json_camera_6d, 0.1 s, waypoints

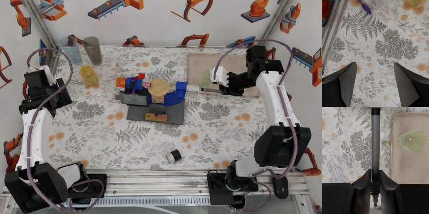R 257 -65 898, -53 16 84, 9 -97 24, 12. L -412 -25 889, -28 -22 93, 92 -35 19, 62. Camera 954, 2 -49 -87
{"right": {"position": [0.257, -0.065, 0.898], "rotation": [-0.845, -0.205, -0.493, 0.093, -0.966, 0.243], "gripper": 0.012}, "left": {"position": [-0.412, -0.025, 0.889], "rotation": [-0.283, -0.911, -0.298, 0.917, -0.348, 0.193], "gripper": 0.062}}

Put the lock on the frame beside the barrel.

{"right": {"position": [0.256, -0.065, 0.898], "rotation": [-0.846, -0.204, -0.493, 0.091, -0.966, 0.243], "gripper": 0.000}, "left": {"position": [-0.426, -0.038, 0.908], "rotation": [-0.363, -0.855, -0.370, 0.849, -0.467, 0.247], "gripper": 0.063}}
